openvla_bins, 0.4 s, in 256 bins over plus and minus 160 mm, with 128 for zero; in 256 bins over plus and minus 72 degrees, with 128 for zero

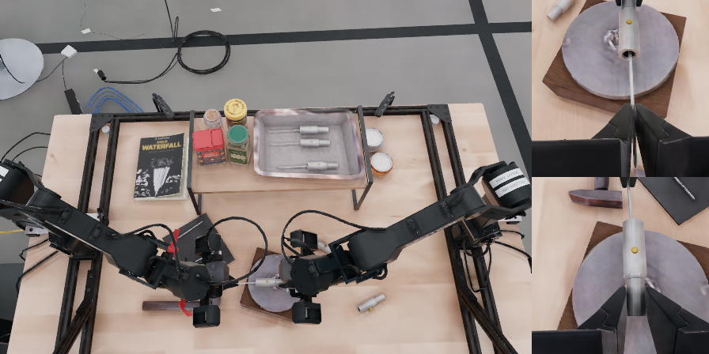R 40 226 933, -60 33 73, 0 -91 41, 12. L -72 231 938, 69 27 67, 4 91 -41, 2. Camera 1046, 0 -42 -91

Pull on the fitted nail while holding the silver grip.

129 129 128 128 128 128 0 136 129 130 128 127 127 54
